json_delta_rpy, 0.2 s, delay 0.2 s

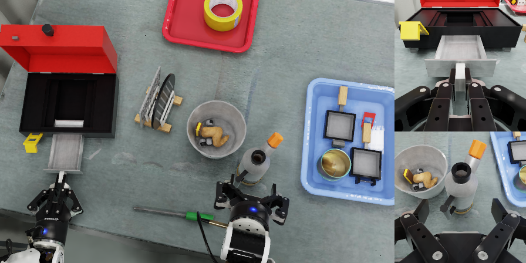R 344 -124 178, 72 -2 -69, -4 -100 0, 87. L 279 331 38, 95 18 -25, 19 -98 0, 13. Camera 156 -42 1052, 30 6 -95, 21 -98 0

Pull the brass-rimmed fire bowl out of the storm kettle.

{"right": {"grip": 1.00}, "left": {"position": {"x": 3.7, "y": 0.1, "z": -0.3}, "grip": 0.00}}
